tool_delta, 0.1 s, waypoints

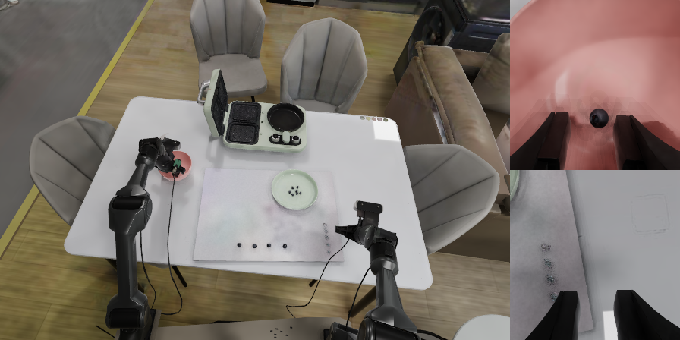R 346 884 371, 9 88 47, 98 0 -20, 23. L -299 993 659, 8 98 20, 93 0 -37, 29. Camera 1029, 2 83 56, 100 -3 0

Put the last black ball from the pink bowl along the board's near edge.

R500501500500500500499 L501504514500500501499
